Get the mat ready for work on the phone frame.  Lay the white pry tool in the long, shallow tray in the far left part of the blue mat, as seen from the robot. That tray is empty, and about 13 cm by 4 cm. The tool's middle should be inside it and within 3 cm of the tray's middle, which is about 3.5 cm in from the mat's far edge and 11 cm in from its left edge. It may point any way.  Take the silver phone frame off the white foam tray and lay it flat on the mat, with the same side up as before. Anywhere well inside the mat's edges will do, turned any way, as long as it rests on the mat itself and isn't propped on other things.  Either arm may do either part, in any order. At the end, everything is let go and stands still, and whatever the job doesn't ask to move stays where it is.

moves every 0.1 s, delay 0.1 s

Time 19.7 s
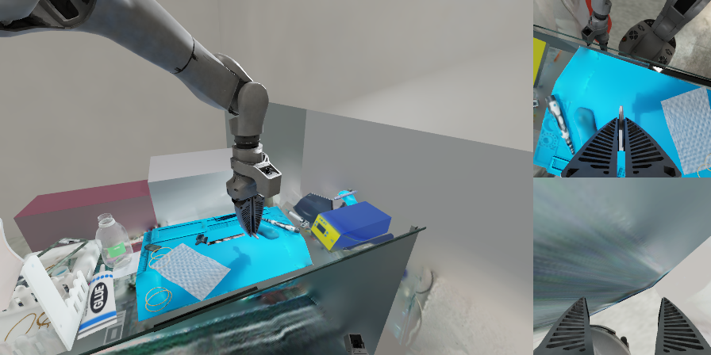C524 R561722350499587549600501501119e552616235 L486598374502600505430505428008e453478301 E500524

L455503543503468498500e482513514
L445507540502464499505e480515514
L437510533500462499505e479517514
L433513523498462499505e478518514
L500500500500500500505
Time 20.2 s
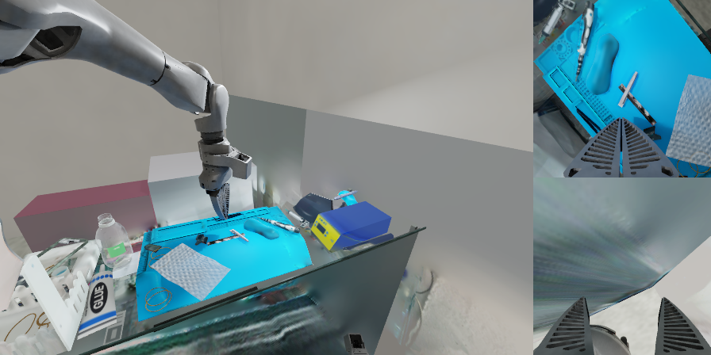C524 R561722350499587549600501501119e552616235 L459600391501600508484508402000e445483306 E500524

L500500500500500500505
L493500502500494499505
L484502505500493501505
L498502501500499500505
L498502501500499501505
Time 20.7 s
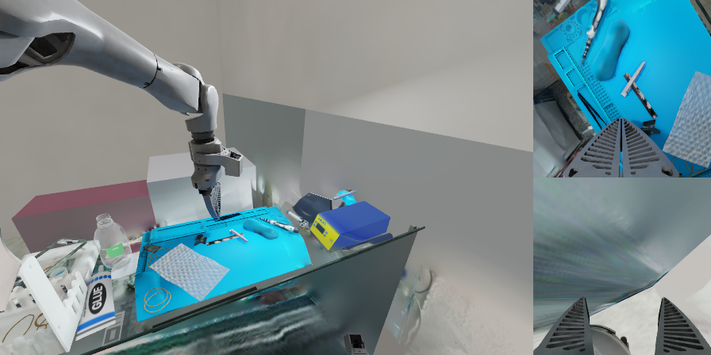C524 R561722350499587549600501501119e552616235 L460600391501600508484508402000e442484307 E500524

L498502501500499501505
L498502501500500500505
L499501501500500500505
L499500501500500500505
L499500501500500500505
L499500500500500500505
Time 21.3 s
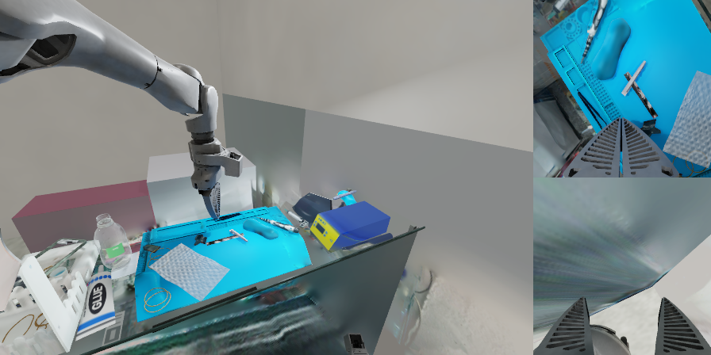C524 R561722350499587549600501501119e552616235 L459600391501600508485508402000e442485307 E500524

L500501499500500500505
L500500500500500500505
L499500501500500500505
L499500501500500500505
L500500499500500500505
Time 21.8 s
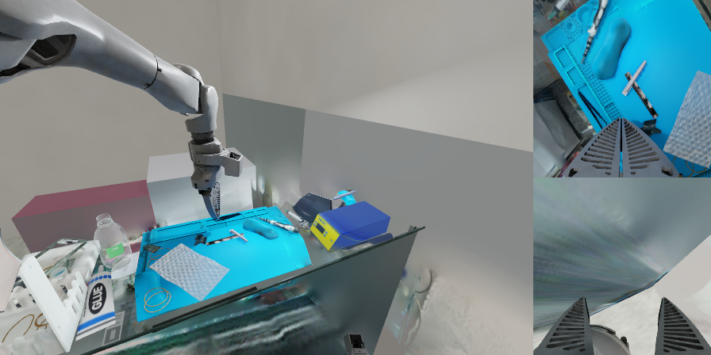C524 R561722350499587549600501501119e552616235 L459600392501600508485508402000e442485307 E500524

L500500499500500500505
L500500500500500500505
L500499501500500500505
L500499501500500500505
L500500500500500500505
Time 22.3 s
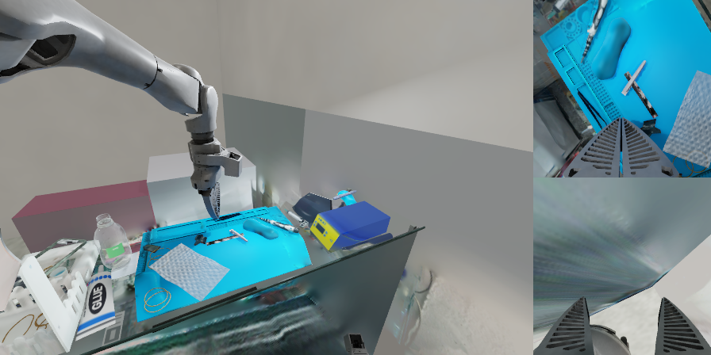C524 R561722350499587549600501501119e552616235 L459600391501600508485508402000e442485307 E500524

L500501500500500500505
L500501500500500500505
L506501497500504501540
L511502494499508501540
L514501493499509500526
L514502493499509500508
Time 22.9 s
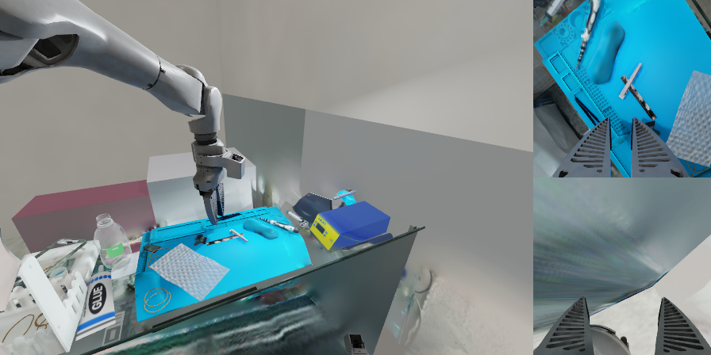C524 R561722350499587549600501501119e552616235 L462601390501600507478507403038e443484307 E500524

L514503492499509501500
L514502492499509501500
L514502492499509500500
L514502492499509500500e512499500
L513503492498509501500e514499500
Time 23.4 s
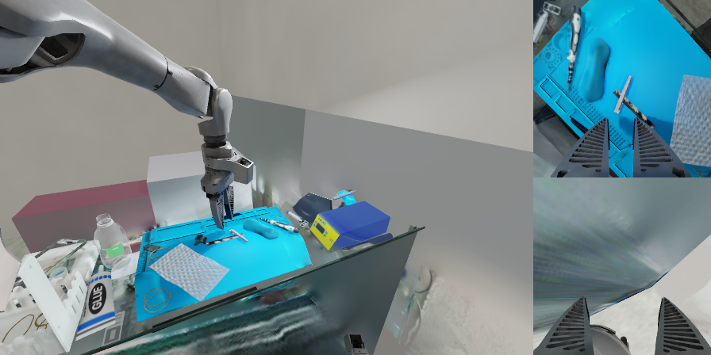C524 R561722350499587549600501501119e552616235 L468602386501600505463505407042e445484307 E500524

L516501494499510501500
L515502494499509500500
L512503493499508500500
L508503494499506500500
L508503495499505500500
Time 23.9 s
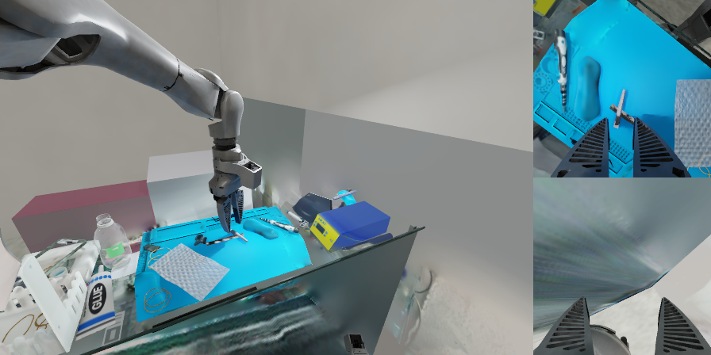C524 R561722350499587549600501501119e552616235 L474603383501600504450504413042e449484307 E500524

L509503495499506501500e511501500
L509503495499506501500e512500500
L510502497500506500500
L508501497500505500500
L506502497500504500500
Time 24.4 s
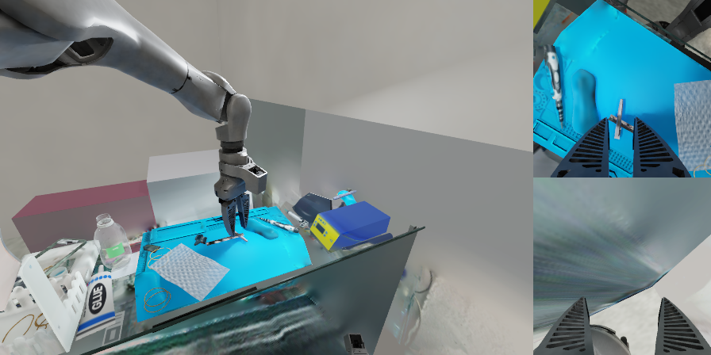C524 R561722350499587549600501501119e552616235 L478605381500600502442502419042e452485307 E500524

L506503497500504500500
L506503498499504500500
L506503498499504500500e509502501
L504503498500503500500e509501500
L505501499500503500500
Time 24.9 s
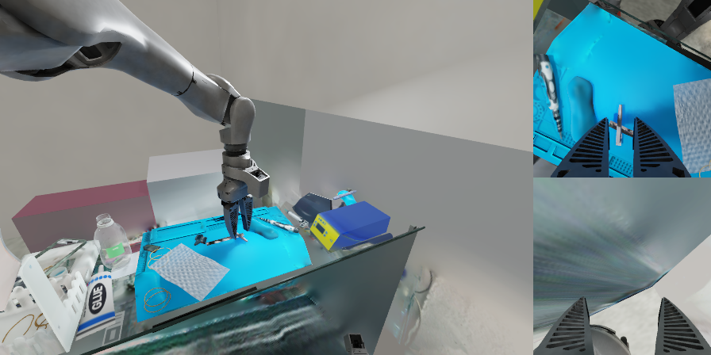C524 R561722350499587549600501501119e552616235 L479606380500600501437501422042e454485307 E500524

L505501498
L504502499500502500500
L504503498
L504502498499502500500
L503501499
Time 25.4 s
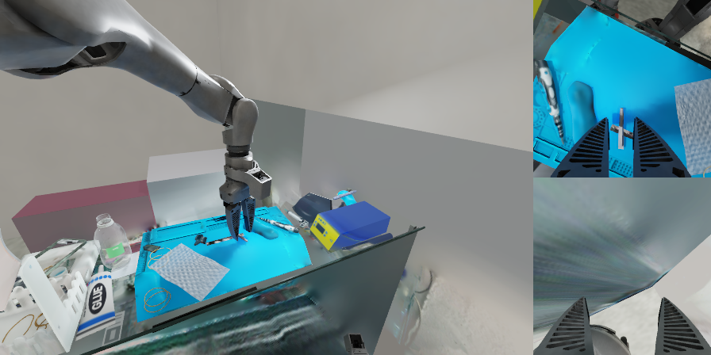C524 R561722350499587549600501501119e552616235 L481607379500600501434501425042e456486307 E500524

L501502500
L501503499
L501503499
L501504500
L500504500
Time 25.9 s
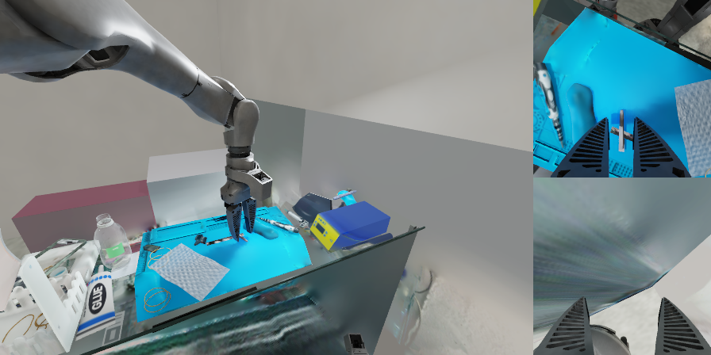C524 R561722350499587549600501501119e552616235 L481608379500600501434500425042e456486308 E500524

L500504500
L500504500
L500504500
L500503500
L499502500
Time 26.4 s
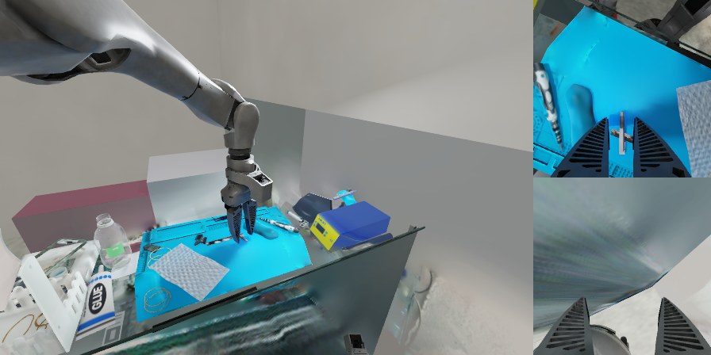C524 R561722350499587549600501501119e552616235 L482609379500600501433500425042e456487308 E500524

L499502501
hold
hold
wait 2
L500501500501501500500
L500502499
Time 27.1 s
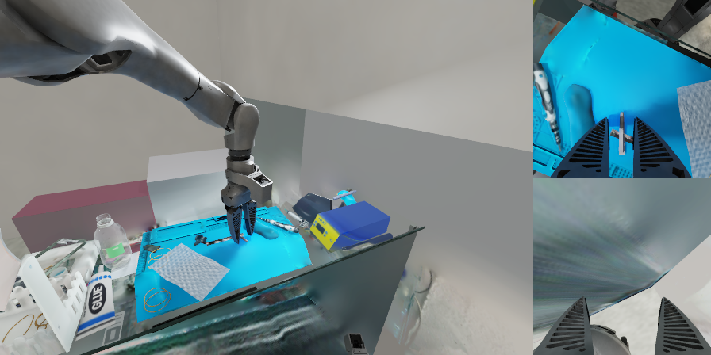C524 R561722350499587549600501501119e552616235 L482610379500600501433501426042e456487308 E500524

L500501498501501499500
hold
L500501500
L500502500
L500502500
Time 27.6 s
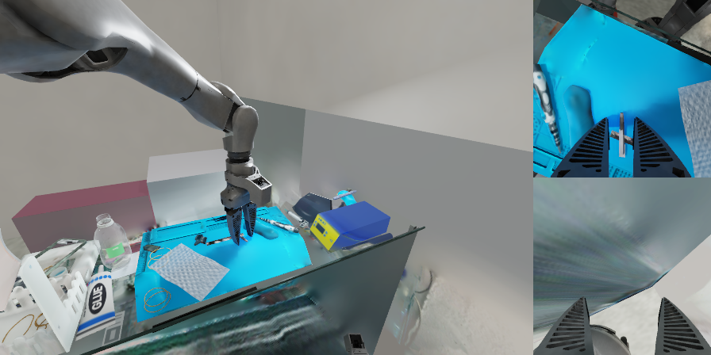C524 R561722350499587549600501501119e552616235 L482610379501600502433502426042e456486308 E500524

L500503499
L500504499
L500504499
L500504499
L500500500
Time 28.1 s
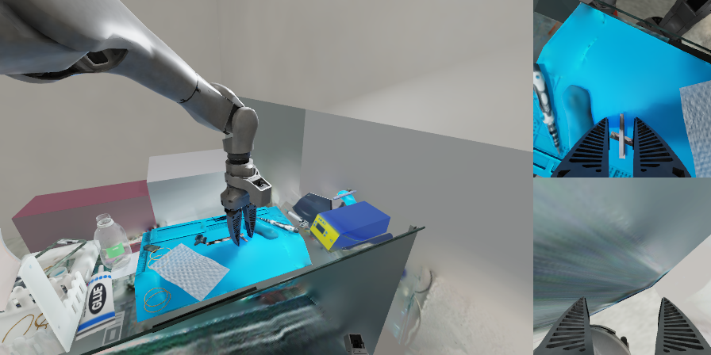C524 R561722350499587549600501501119e552616235 L482611379501600502433502426042e456486308 E500524

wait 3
L500500499
L500498499
L500498499500500500463
L501499500500500500463
L501499500500500500482
hold
hold
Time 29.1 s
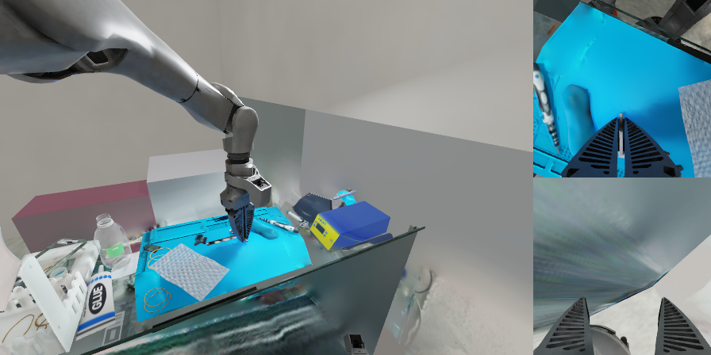C524 R561722350499587549600501501119e552616235 L481611379500600502433502426007e456486308 E500524

hold
L501495500
L501491500
L501483501
L501477501
L501475501
L501476501
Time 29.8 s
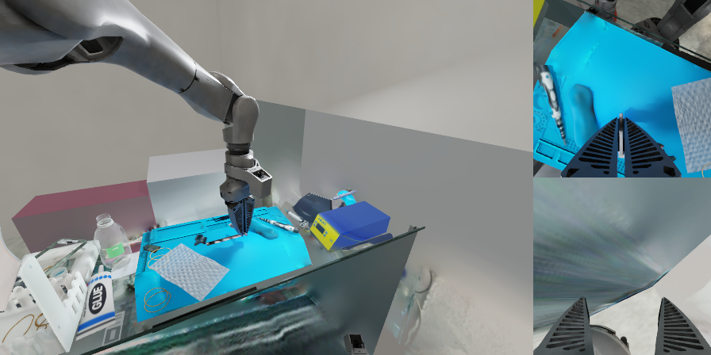C524 R561722350499587549600501501119e552616235 L481604379500600502433501426007e455484306 E500524

L501486501
L502495501
L501499500
hold
hold
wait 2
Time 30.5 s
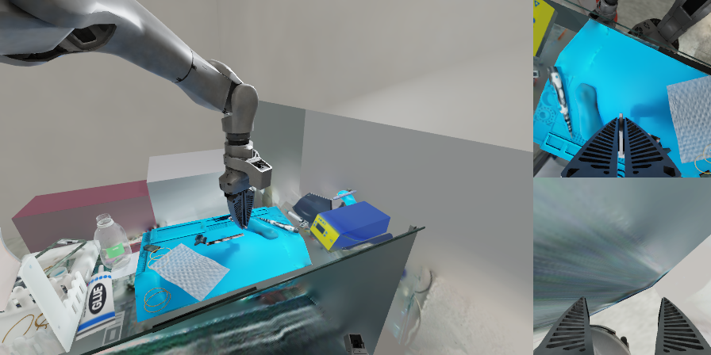C524 R561722350499587549600501501119e552616235 L481599379500600502433502426007e455483305 E500524

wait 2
L498500502500498499500e498500500
L492500510501492499500e495501502
L482501520502484499500e491504504
L472504526503476499500e487507507
L462507528502470499500e484509509
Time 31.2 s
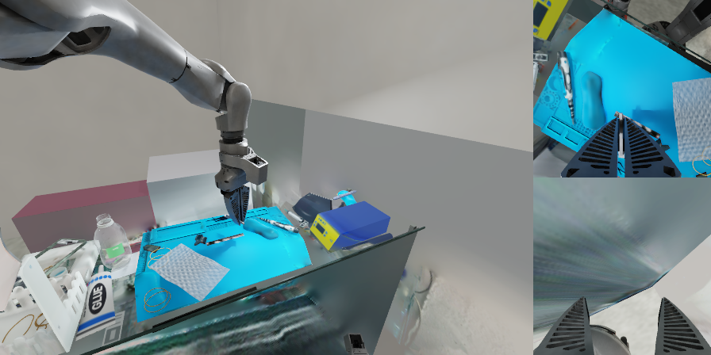C524 R561722350499587549600501501119e552616235 L475599385501600505448505414007e451484306 E500524

L454509527501466498500e483512510
L447512521500464499500e481513510
L441514513499463500500e481513509
L443515504497464500500e481513508
L445516498497467500500e483513507
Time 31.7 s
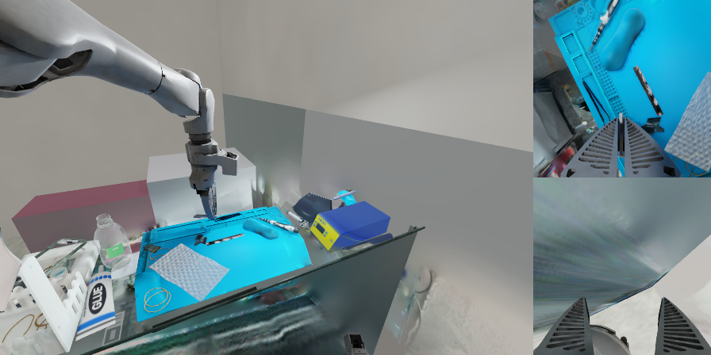C524 R561722350499587549600501501119e552616235 L453603394500600506501506400007e444489310 E500524

L454515493496472500500e485511506
L464512492497479501500e489509505
L479509493498487500500e493506503
L490505496499494501500e497503502
L496503499
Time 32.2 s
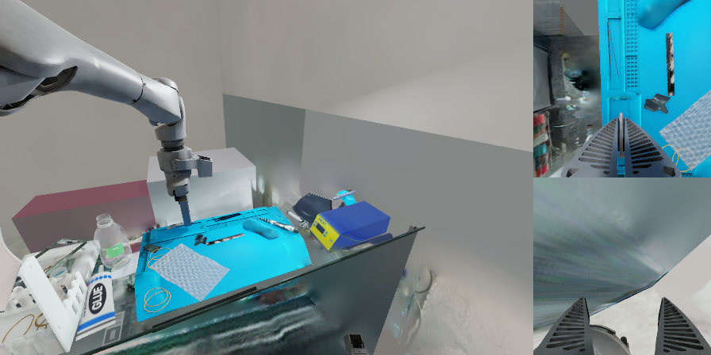C524 R561722350499587549600501501119e552616235 L436607392500600502537501407007e438492312 E500524

L497503500
L496502500
L496502499
L497502499
L498502499
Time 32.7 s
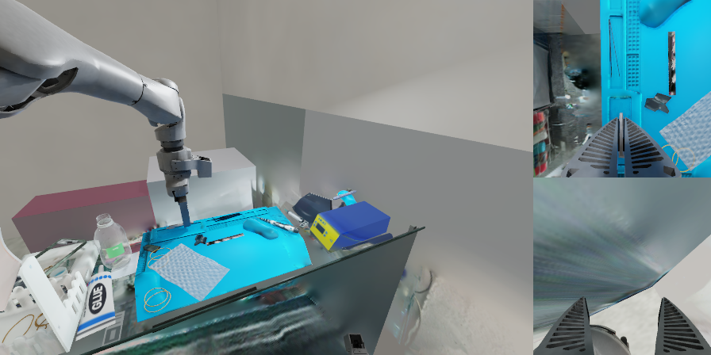C524 R561722350499587549600501501119e552616235 L436608392499600501538501408007e438493312 E500524

hold
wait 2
L499503501
L498505501499500499500
L499505501
L500505501
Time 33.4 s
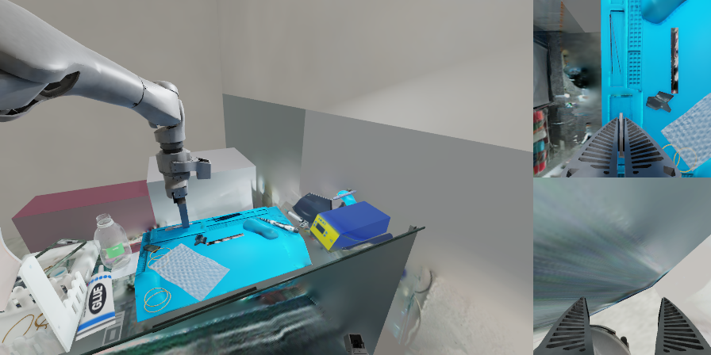C524 R561722350499587549600501501119e552616235 L435609392499600500539501408007e438494313 E500524

L501505501
L501505501
L501503501501500500515
L502501500500500500515
L503499500500500499511
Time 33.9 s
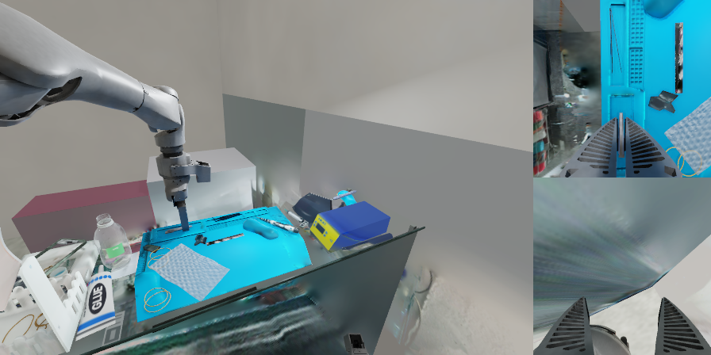C524 R561722350499587549600501501119e552616235 L434611392499600501539501408015e437495313 E500524

L503499500
L502499500
L502499500
L502499500
L502494501
L501489501
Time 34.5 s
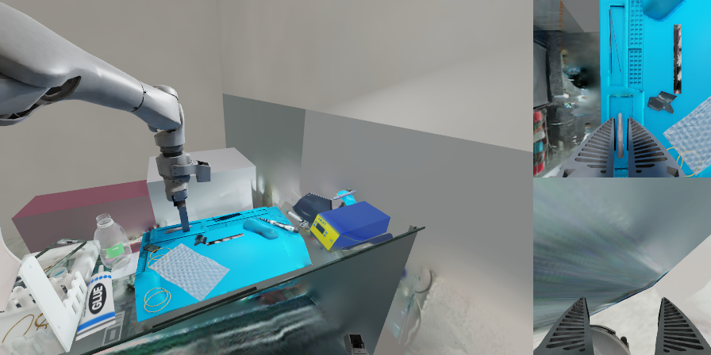C524 R561722350499587549600501501119e552616235 L435611392499600500539501408020e437494312 E500524

L498479502502499500540
L495471504504497501540
L485464507506493501540
L477460511508491501540
L470458515508490501534
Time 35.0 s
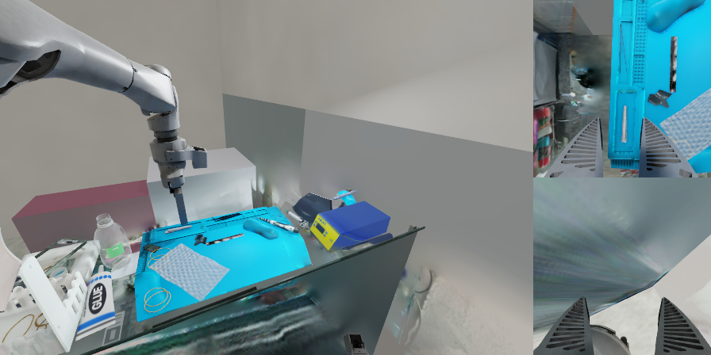C524 R561722350499587549600501501119e552616235 L432599394499600507544507410076e436488308 E500524

L467458516508491501516
L465458517509491501505
L465458517509490501500
L471465514509490502500
L476473511508491502500
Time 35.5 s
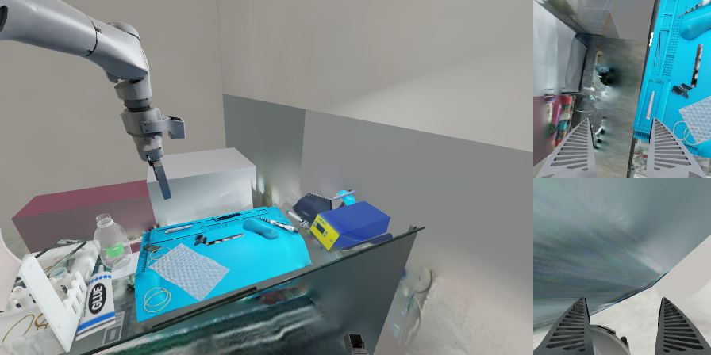C524 R561722350499587549600501501119e552616235 L417579402495598521557520420100e432482302 E500524

L488486504504494500500
L495495501
L498499500
hold
hold
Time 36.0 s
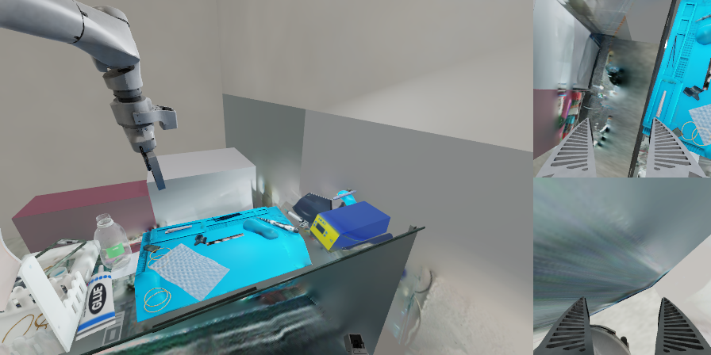C524 R561722350499587549600501501119e552616235 L412573404493596526562525425100e430480300 E500524

hold
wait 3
L489502495500497500500e494499497
L461506481499487499500e482499493
L430515459497475497500e468501487
L412526435494466494500e457504482
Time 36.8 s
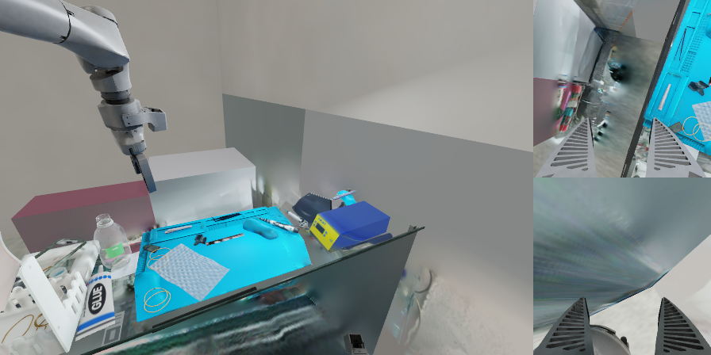C524 R561722350499587549600501500119e552616235 L401575398490597523571523434100e426480298 E500524

L414535414491462493500e452509478
L429542402488462492500e452512476
L452543402487466491500e457515477
L473537417488474492500e466515480
L490524447492485494500e479510486
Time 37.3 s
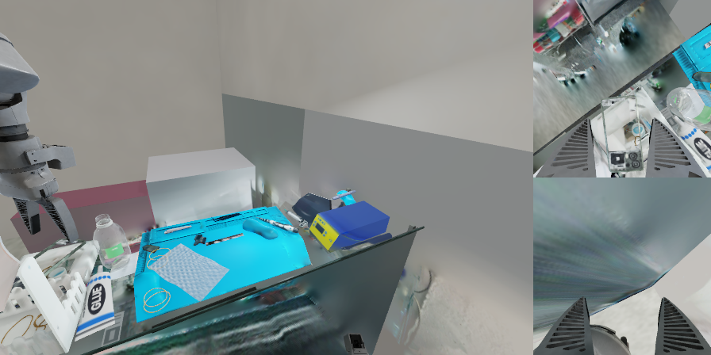C524 R561722350499587549600501501119e552616235 L366594354495600499599505486100e406485288 E500524

L497510478497494498500e491504493
L500502495
hold
hold
hold
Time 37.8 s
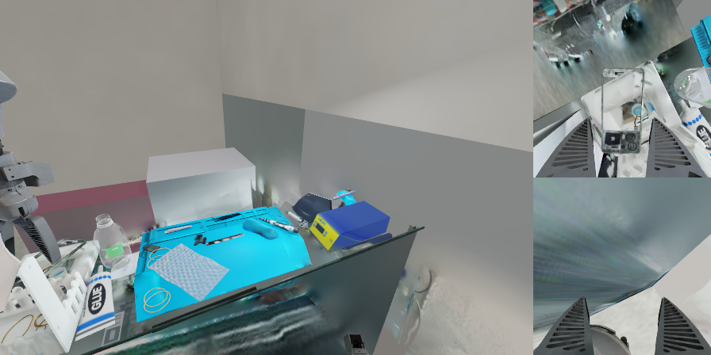C524 R561722350499587549600501501119e552616235 L365598344498600494600502496100e401487284 E500524

hold
L501503501500501499500
L501507502500502499500
L499509502
L499510501500502500500
L500509501
L500509501
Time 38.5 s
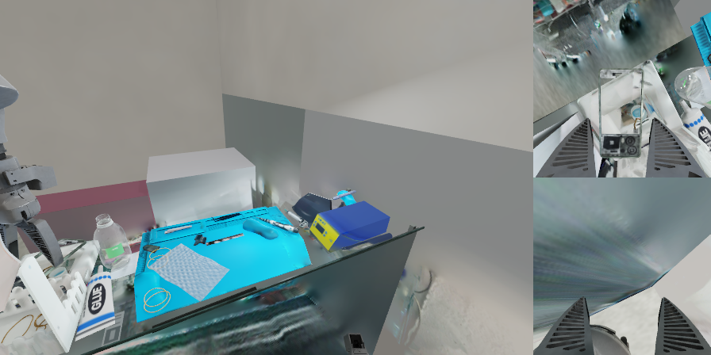C524 R561722350499587549600501501119e552616235 L365601345499600494600501494100e400488285 E500524

L500509501
L500509501
L501506501500501500495
L501503501500501500495
L500502501500501500490
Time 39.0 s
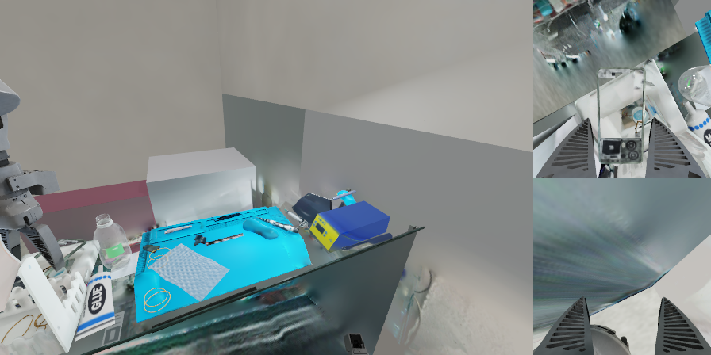C524 R561722350499587549600501501119e552616235 L365604345499600494600501493096e399489285 E500524

L500502501500501500490
L500502501500501500490
L500502501500501500490
L500501501500500500490
L500501500500500500490
